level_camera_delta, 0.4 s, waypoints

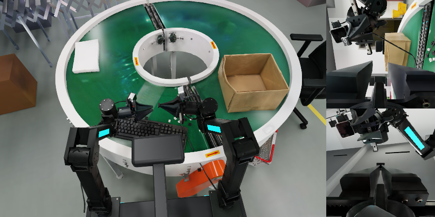R -21 675 479, -99 -15 1, 2 -22 -98, 3. L -78 739 510, 98 0 19, 0 100 0, 25. Camera 961, -2 82 57, 100 3 0

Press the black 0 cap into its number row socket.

R502528514583504495497 L518501500499514501499
